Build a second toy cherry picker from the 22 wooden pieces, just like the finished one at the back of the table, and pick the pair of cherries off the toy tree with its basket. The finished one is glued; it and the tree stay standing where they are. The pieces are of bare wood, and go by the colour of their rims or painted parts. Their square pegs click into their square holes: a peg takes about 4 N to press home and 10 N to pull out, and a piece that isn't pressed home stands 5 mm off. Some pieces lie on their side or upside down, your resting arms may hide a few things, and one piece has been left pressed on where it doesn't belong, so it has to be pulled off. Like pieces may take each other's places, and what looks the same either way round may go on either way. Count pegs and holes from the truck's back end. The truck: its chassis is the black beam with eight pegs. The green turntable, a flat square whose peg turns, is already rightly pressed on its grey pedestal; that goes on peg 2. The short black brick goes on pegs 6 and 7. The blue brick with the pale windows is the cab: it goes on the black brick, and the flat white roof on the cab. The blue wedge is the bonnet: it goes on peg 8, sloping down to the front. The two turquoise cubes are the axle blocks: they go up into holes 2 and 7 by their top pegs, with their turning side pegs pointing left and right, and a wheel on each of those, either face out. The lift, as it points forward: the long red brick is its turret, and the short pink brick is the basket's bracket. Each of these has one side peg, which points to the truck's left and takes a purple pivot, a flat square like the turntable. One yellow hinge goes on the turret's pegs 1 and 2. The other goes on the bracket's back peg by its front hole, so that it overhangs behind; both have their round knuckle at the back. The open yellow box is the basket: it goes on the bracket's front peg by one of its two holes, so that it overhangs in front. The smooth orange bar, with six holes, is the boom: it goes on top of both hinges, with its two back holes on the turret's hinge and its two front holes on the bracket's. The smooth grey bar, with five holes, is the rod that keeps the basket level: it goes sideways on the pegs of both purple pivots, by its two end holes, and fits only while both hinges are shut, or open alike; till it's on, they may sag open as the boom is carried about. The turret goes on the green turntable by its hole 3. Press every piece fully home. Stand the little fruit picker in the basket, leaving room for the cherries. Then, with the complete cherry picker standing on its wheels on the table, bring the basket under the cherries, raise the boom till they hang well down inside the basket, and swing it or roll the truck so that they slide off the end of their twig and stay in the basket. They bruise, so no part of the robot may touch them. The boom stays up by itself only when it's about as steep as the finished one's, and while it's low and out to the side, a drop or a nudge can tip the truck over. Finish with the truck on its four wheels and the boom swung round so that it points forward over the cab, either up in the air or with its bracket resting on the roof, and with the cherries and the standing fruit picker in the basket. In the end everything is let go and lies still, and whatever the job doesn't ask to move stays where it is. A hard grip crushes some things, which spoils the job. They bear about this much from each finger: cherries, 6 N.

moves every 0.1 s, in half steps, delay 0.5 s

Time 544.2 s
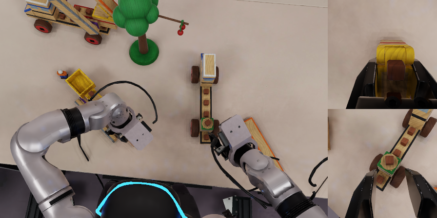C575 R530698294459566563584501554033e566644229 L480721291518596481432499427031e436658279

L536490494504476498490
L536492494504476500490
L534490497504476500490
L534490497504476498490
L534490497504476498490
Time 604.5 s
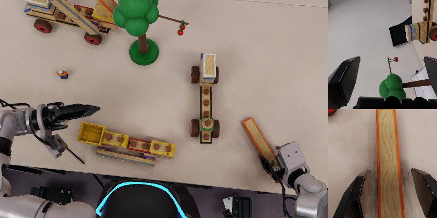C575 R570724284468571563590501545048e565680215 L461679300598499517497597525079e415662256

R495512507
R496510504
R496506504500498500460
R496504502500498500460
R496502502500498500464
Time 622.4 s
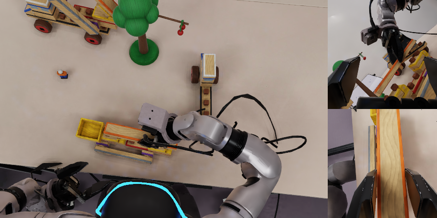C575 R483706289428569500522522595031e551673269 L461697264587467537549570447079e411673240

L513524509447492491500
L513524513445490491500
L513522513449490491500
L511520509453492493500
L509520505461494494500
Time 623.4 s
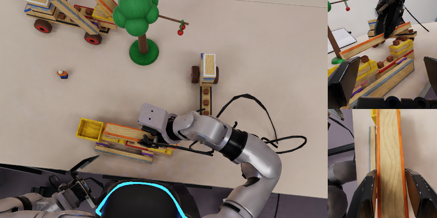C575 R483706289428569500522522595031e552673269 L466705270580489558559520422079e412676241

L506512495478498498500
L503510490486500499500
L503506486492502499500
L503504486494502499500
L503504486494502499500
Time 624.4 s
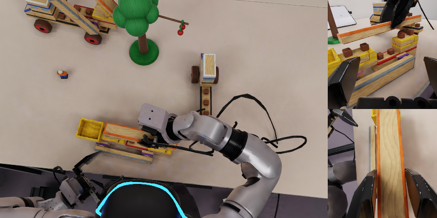C575 R483706289428569500522522595031e552673269 L467708273577499564564503423079e412676243

hold
hold
hold
R496506502500500502490
R494510503502500504490
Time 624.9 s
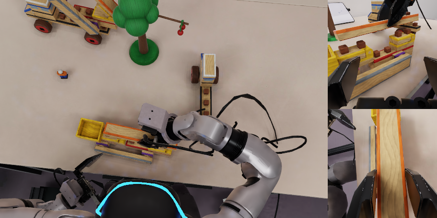C575 R483706289428569500522522595031e552673269 L467708271577500563563501423079e412676242

R492516503503500506490
R496516500
R496516498
R500516498
R502516496
R502512498
R500510498
R496508498
R494508499
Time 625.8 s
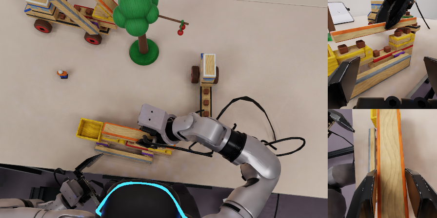C575 R482708289426567501521522595031e552675268 L467708271577500563563501423079e412676242

R494508501
R496506502
R496506502
R494506503
R494506503
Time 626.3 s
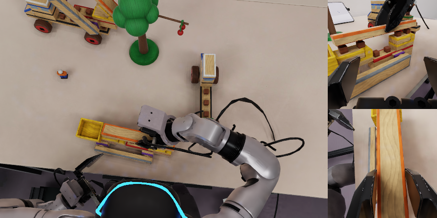C575 R481708289425566500520522595031e551675268 L467708271577500563563501423079e412676242

R496504502
R498504500
R500506496
R501506492
R501506488
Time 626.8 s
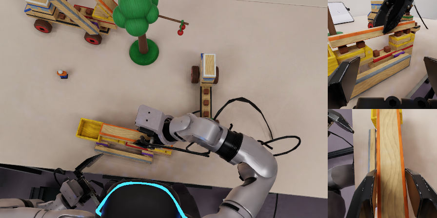C575 R480709289425566500521522595031e550676269 L467708271577500563563501423079e412676242

R500506484
R501506486
R501506488
R501508490508498497490
R501510490519498494490
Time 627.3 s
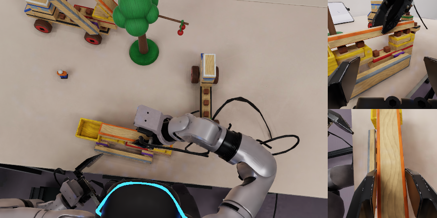C575 R480709289426567502521520596031e550676269 L467708271577500563563501423079e412676242

R499512490527498493490
R497514492531500493490
R500516498519500494490
R502516500508500495490
R502514500
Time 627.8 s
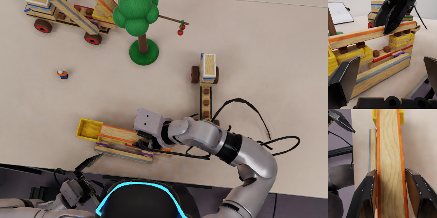C575 R480709288426568506521515597031e551677268 L467708271577500563563501423079e412676242

R504514500
R504514498
R504514498
R504514498
R504514500
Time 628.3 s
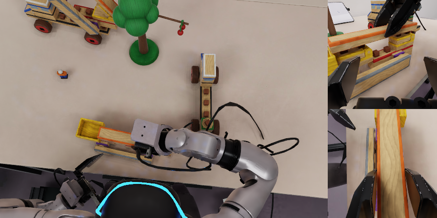C575 R479709287428567514520502598031e551678267 L467708271577500563563501423079e412676242

R504514500
R504514498
R506516501
R511518505
R510518503498498498490
R512518499498496496490
R514518497498496496490
R516518496497498494490
R516518498497500494490
R516520502495500494490
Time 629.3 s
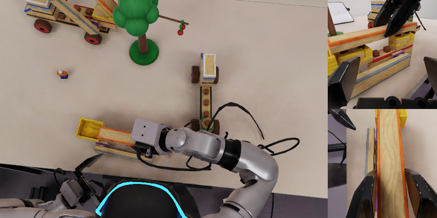C575 R479709288427567513519502598031e552677267 L467708271577500563563501423079e412676242

R515520507497504494490
R513518507497506494490
R507520507497510494490
R505520508497512494490
R502520502495512494490
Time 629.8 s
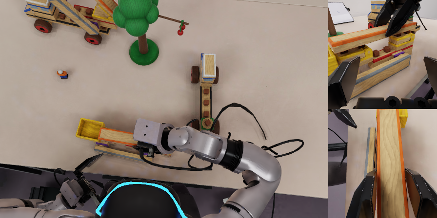C575 R480709288426566511516501599031e552677266 L467708271577500563563501423079e412676242

R503520494495512494490
R505520487495510494490
R508520483493508495490
R512520481491504495490
R516520480491502495490
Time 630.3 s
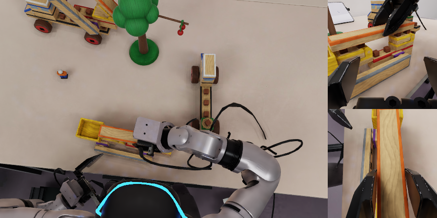C575 R480709289426566515520500598031e552677266 L467708271577500563563501423079e412676242

R519520486493498495490
R519520494493496495490
R514520499493492493490
R509522505495492492490
R505522506495494492490
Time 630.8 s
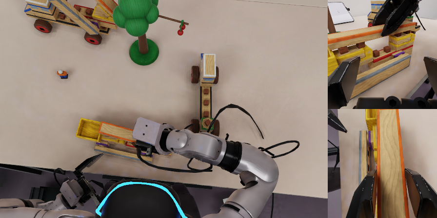C575 R480709289427566520526499597031e552679266 L467708271577500563563501423079e412676242

R500522504497494494490
R498522496497494492490
R497520492497496494490
R505522489495502494490
R513520489495508494490
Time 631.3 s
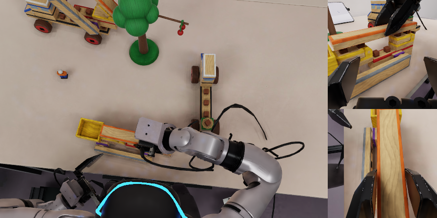C575 R480709289426566514520502598031e553677266 L467708271577500563563501423079e412676242

R513520491495508494490
R513520491493506495490
R511520493493504495490
R511520493493502495490
R511520493493502493490
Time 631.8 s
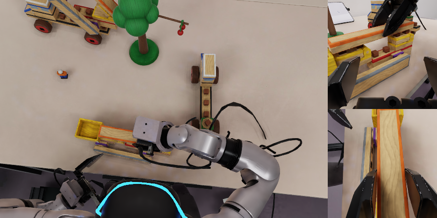C575 R480709289426566514519500598031e552677267 L467708271577500563563501423079e412676242

R511520493493502493490
R511520493495502494490
R511520493495502494490
R510518495495502494490
R508516495493500493490
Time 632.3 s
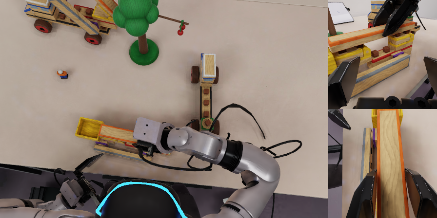C575 R480709289426566515521500598031e552678266 L467708271577500563563501423079e412676242

R508514495493500493490
R506512495493500495490
R505498493496500496490
R505484491
R505484493
R500488496
R496492498
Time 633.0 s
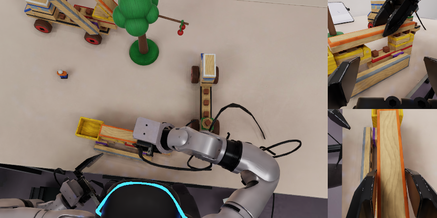C575 R480709289427566515521500598031e552678266 L467708271577500563563501423079e412676242

R494494499
R496494498
R496494498
R496494498
R496496500
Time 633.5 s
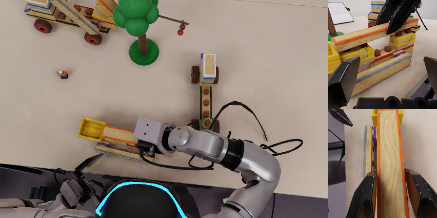C575 R482708288429569514522502598031e552677267 L467708271577500563563501423079e412676242

hold
hold
hold
hold
R500504504501500506490
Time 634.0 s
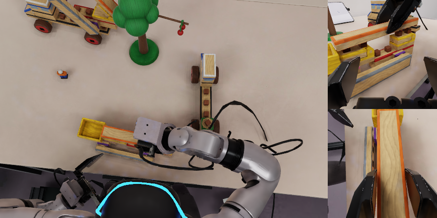C575 R481708288429569514521502598031e552676267 L467708271577500563563501423079e412676242

R503508506503502512490
R503512506503502510490
R502514504
R500510498502496500490
R501510494500494498490
R506508495
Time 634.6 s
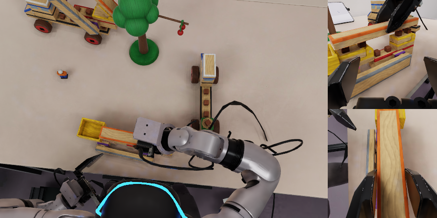C575 R481708288426565513521504598031e552677266 L467708271577500563563501423079e412676242

R510506497500496498490
R512506501
R511506505
R507506507
R505508512500504498490
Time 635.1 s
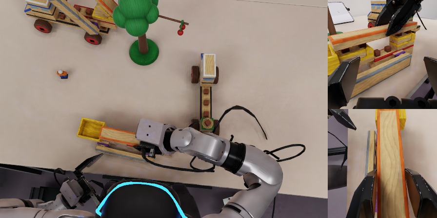C575 R480709287424563512518503598031e554678265 L467708271577500563563501423079e412676242

R501506510500508498490
R499508508500510498490
R496506504500512498490
R496506496500510498490
R499506488498508498490
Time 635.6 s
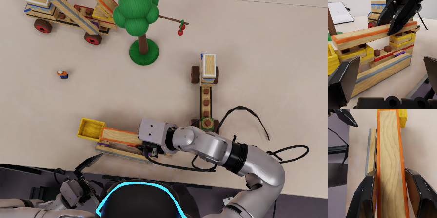C575 R481709288423563511517503598031e554678264 L467708271577500563563501423079e412676242

R503506486498508498490
R509506487
R513506489
R514506497498498498490
R514506503
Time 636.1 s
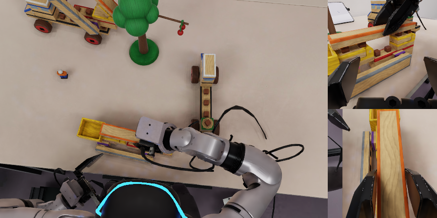C575 R480709289425564517523501597031e554679265 L467708271577500563563501423079e412676242

R509506509498494498490
R506506516500494498490
R497508512500492498490
R493508509500494498490
R492508501500494498490
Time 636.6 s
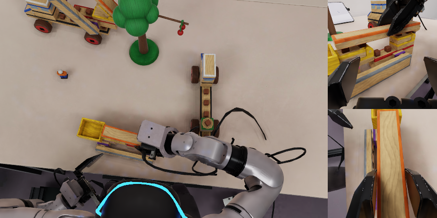C575 R482709287425564516524503597031e554679264 L467708271577500563563501423079e412676242

R494506497
R499508490
R503508486
R511508487
R517508490500502498490
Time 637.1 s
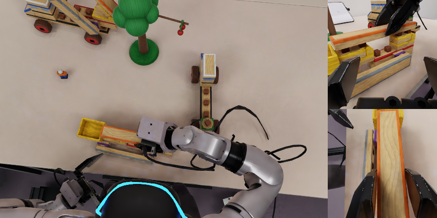C575 R480709289424563512519503598031e554678265 L467708271577500563563501423079e412676242

R515508492
R514508499498506498490
R515508505498508498490
R513508505498508498490
R509508509498508498490
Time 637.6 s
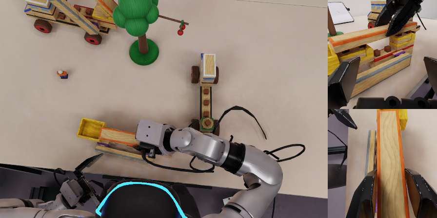C575 R481709287424563513518501598031e554678264 L467708271577500563563501423079e412676242

R503508512496508498490
R503508510496506498490
R499508508498506496490
R495510507498506496490
R494508503498506496490
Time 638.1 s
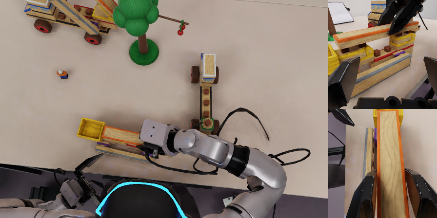C575 R482709288424563516521501598031e555678263 L467708271577500563563501423079e412676242

R494508497
R495508490
R495508488
R505508489498496496490
R515508490498492496490
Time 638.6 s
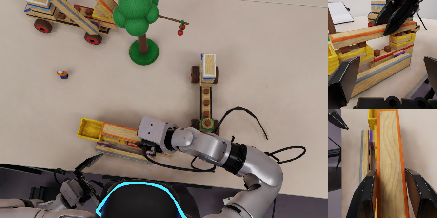C575 R481709290424563518524501597031e554679264 L467708271577500563563501423079e412676242

R519508494498492496490
R512508497
R506508497
R504508500
R504508500
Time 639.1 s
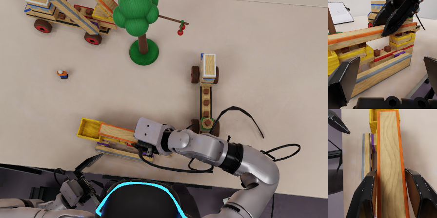C575 R480709288424563516524503597031e553680265 L467708271577500563563501423079e412676242

R504508500
R504506500
R504506500
R502504500
hold
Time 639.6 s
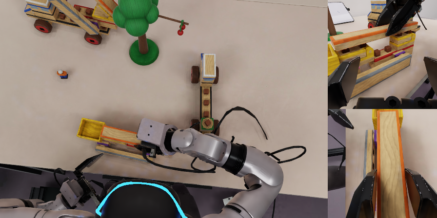C575 R481709288424563515521503598031e554679264 L467708271577500563563501423079e412676242

hold
hold
R500500500500500502518
R502500500500500500518
R500498500500500502516
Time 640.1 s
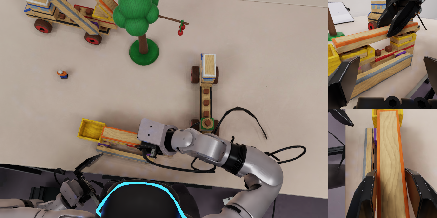C575 R481710288425564514521503598031e554679264 L467708271577500563563501423079e412676242

hold
hold
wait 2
R500492500
R502486500
R504470500
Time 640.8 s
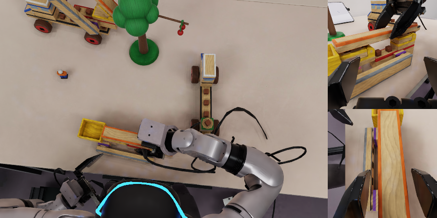C575 R482710288425564514521503598048e554679264 L467708271577500563563501423079e412676242

R504458500
R528462499501496514461
R548474499503494526461
R542482502504492524474
R528486497510488515493
R525498493509488507500
